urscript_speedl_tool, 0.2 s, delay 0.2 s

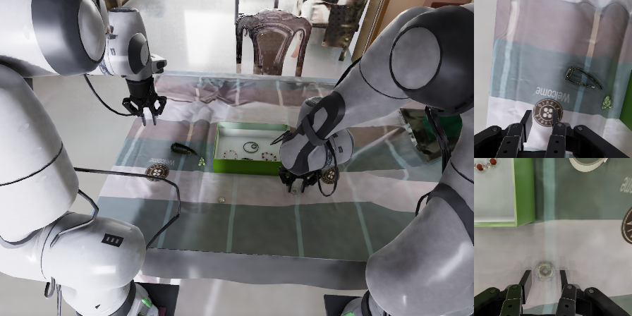R 215 776 616, 1 100 0, 100 -1 -6, 39. L -279 621 769, 0 100 0, 99 0 11, 30. Camera 800, 1 72 70, 100 -2 0

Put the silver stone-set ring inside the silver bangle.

speedl(in_tool([0.003, 0.001, -0.001, 0.00, 0.00, 0.00]), a=5) # right
rq_move(142) # right
speedl(in_tool([0.000, 0.000, 0.000, 0.00, 0.00, 0.00]), a=5) # left
rq_move(168) # left
